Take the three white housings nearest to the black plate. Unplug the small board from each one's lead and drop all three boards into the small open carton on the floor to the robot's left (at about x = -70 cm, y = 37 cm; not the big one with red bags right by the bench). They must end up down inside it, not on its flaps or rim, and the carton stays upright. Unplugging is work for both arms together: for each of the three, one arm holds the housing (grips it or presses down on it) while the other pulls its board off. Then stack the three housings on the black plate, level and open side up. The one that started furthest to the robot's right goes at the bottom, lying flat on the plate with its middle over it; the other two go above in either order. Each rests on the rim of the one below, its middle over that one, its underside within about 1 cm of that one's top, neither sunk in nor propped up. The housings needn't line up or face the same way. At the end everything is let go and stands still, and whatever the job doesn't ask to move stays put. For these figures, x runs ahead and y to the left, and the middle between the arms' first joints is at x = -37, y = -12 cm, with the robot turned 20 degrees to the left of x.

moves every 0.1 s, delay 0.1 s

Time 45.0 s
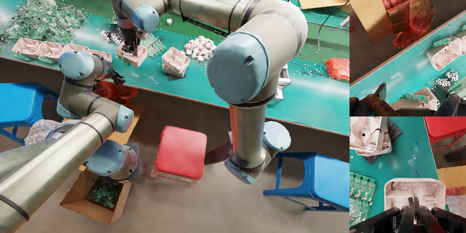C569 R464661395501600500451500413003 L445655368504582557428462558087

R533473501500517501498 L535474526515516497500
R533473501500517501498 L536473525515516498500
R533474501500517500498 L535474523515516498500
R532474500500517500498 L536475522515516498500
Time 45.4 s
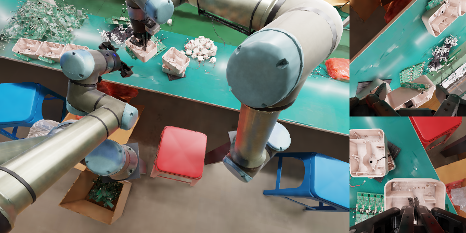C569 R476651396500600499433500425003 L458645377519570569439453564087

R527478500500514500498 L530479519511512498500
R522481500501511500498 L524483515507508498500
R512490500500506500498 L513490508503503499500
R506495501500503500498 L505495504
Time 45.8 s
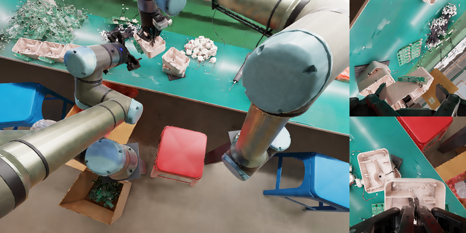C569 R485644396500600500422500437003 L468638384531560574447446566087

hold
hold
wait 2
L500503505501500501500
L500507509502500502500
